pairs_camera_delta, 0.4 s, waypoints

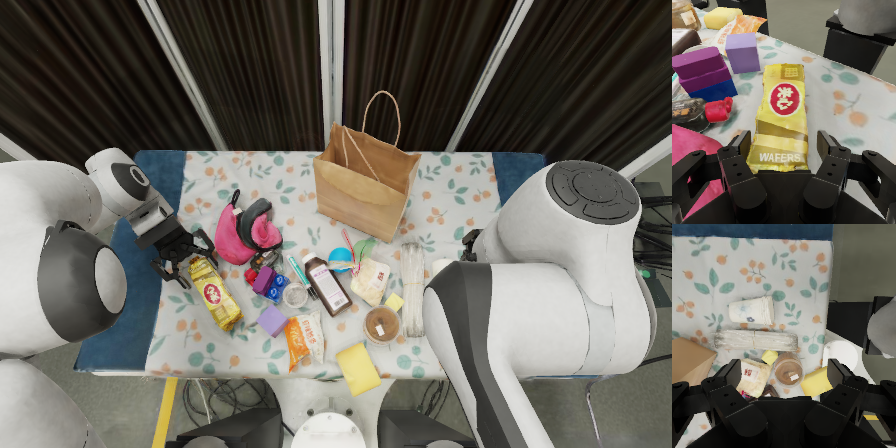R 219 108 588, 4 42 91, 3 91 -42, 85. L -324 121 862, 50 80 33, -79 58 -20, 66. Camera 882, -2 -39 -92

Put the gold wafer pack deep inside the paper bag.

L: position x=-9 y=+6 z=+12 rotation rx=-10.3 ry=+4.8 rz=-7.0 grip=-1
